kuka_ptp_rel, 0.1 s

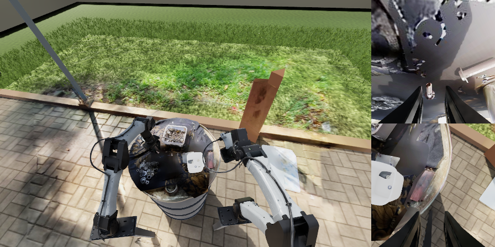R joints 4 62 54 -53 -6 -11, 262 -273 175, 47 14 -87, 29 -96 0, 30. L joints -19 143 120 -76 20 -63, 402 115 19, -24 -27 -93, 73 -69 1, 30. Camera -84 -56 877, 63 -3 -78, -9 -100 -3

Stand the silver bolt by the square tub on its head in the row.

R: GRIP(31.2)
L: PTP_REL {A1 0.00, A2 -0.05, A3 -0.14, A4 0.08, A5 -0.01, A6 0.00}
L: GRIP(29.4)
